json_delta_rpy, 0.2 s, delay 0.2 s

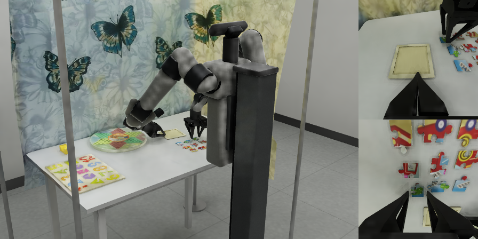R 341 -146 20, -1 1 -100, 20 98 1, 40. L 461 -39 16, -15 -82 -55, -98 21 -5, 0. Camera -1113 1165 818, 72 -60 -34, -64 -77 0

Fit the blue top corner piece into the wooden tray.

{"right": {"position": {"x": -0.2, "y": 0.1, "z": -0.4}, "grip": 0.45}, "left": {"rotation": {"roll": -0.2, "pitch": 0.3, "yaw": -0.2}}}
